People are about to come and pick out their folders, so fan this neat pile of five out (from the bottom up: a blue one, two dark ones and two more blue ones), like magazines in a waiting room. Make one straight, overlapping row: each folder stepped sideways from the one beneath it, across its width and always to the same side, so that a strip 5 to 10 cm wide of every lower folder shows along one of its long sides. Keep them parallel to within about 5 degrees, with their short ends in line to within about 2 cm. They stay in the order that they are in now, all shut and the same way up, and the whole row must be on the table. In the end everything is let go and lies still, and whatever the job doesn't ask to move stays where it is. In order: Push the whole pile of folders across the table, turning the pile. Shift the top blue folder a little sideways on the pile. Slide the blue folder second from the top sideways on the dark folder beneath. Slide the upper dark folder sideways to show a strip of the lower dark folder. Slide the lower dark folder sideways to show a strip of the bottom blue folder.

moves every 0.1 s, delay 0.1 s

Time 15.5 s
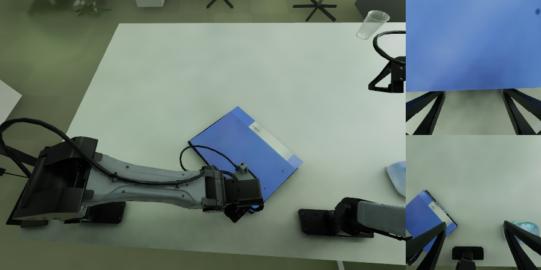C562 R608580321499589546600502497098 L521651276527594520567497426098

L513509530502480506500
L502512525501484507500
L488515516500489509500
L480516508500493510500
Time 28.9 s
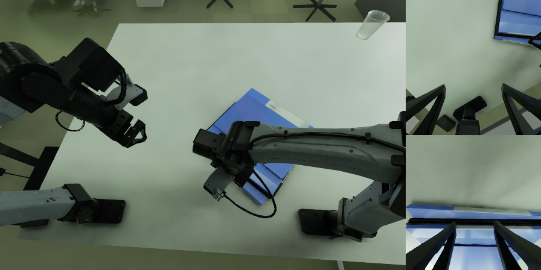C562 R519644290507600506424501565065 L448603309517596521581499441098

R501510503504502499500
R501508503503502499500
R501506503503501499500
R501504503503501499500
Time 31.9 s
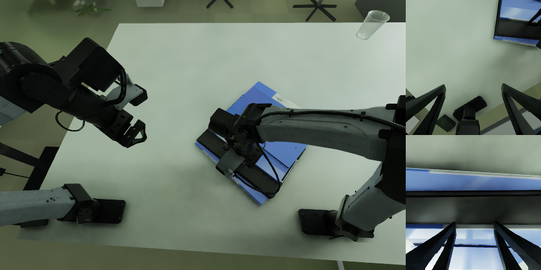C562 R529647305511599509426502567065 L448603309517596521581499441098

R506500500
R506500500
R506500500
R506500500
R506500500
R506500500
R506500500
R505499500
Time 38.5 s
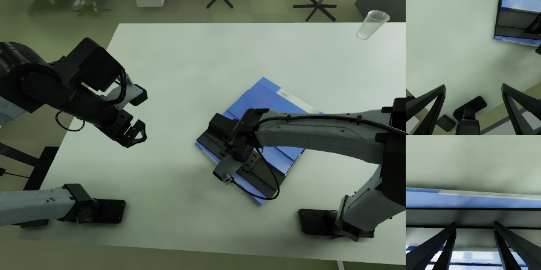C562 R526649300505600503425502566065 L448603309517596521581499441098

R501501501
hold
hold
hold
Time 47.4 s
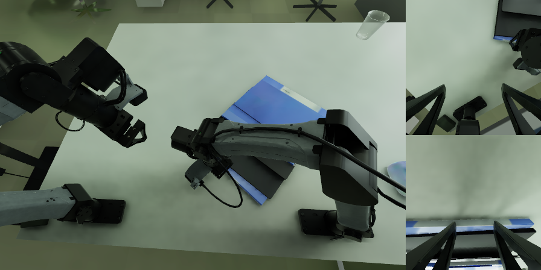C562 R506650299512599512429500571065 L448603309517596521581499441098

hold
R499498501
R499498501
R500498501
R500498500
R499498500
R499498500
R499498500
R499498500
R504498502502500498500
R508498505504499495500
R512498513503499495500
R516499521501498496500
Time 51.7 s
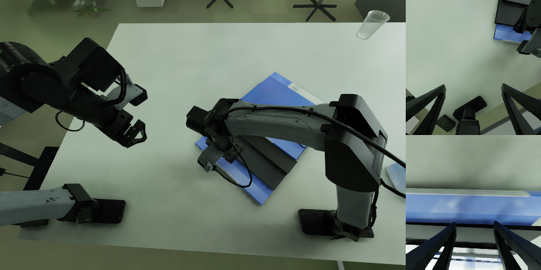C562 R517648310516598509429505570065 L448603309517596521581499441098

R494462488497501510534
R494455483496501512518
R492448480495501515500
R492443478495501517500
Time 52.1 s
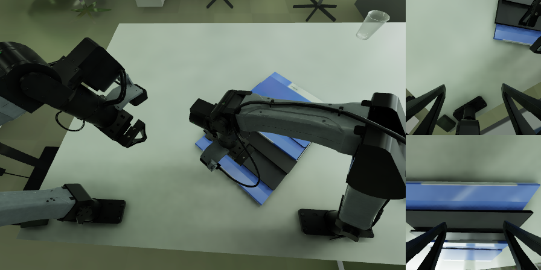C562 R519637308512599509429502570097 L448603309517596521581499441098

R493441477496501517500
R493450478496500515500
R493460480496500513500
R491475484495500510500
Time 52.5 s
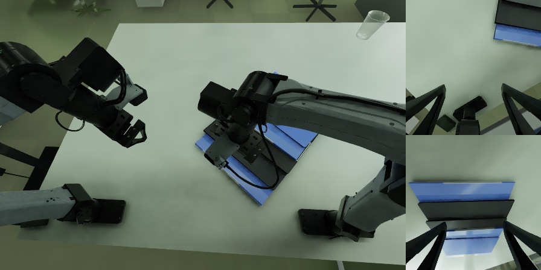C562 R520622304502600509429495570097 L448603309517596521581499441098

R489486488495501508500
R486490492496501508500
R485491493497501508500
R484491494497501509500
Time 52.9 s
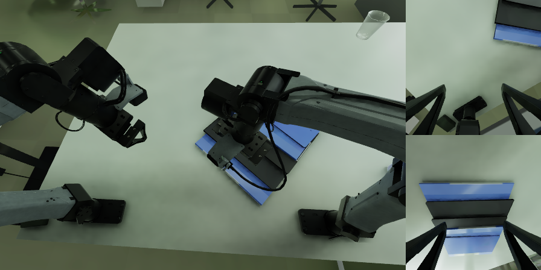C562 R522619302501600507429496570097 L448603309517596521581499441098

R484491495498501509500
R486492496498500508500
R489494497499500506500
R493495499500500504500
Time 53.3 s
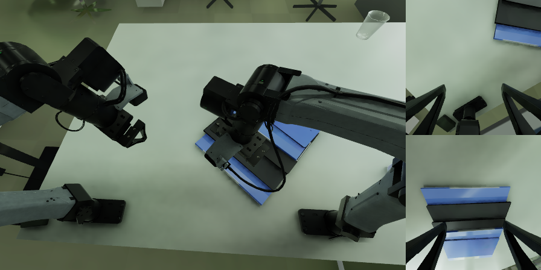C562 R519618301497600505429494571097 L448603309517596521581499441098

R496497500
R499499501
hold
hold
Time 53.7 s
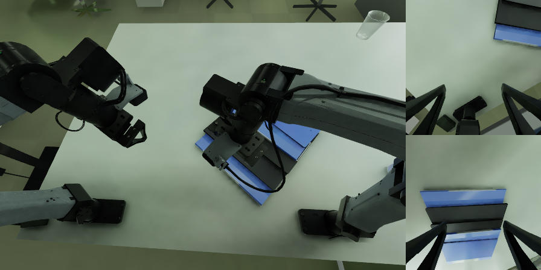C562 R517617300494600505430492571097 L448603309517596521581499441098

hold
hold
hold
hold
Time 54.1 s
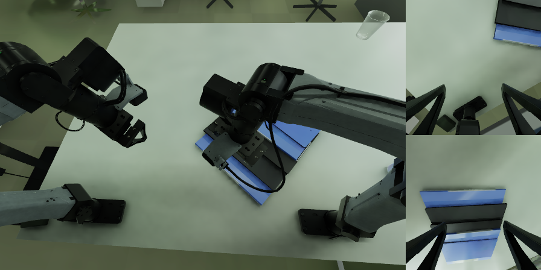C562 R517617300493600505430492571097 L448603309517596521581499441098

hold
hold
hold
hold
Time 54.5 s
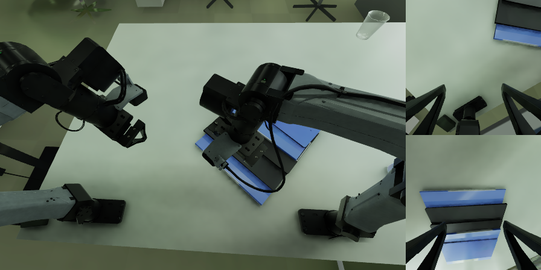C562 R517617300493600505430492571097 L448603309517596521581499441098

hold
hold
hold
hold
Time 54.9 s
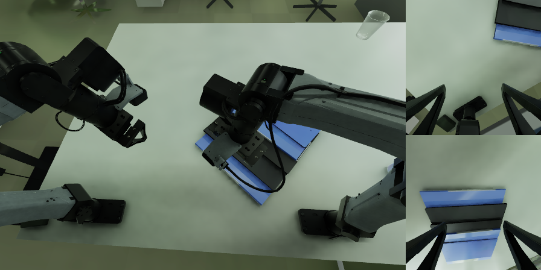C562 R517617300494600505430492571097 L448603309517596521581499441098

done
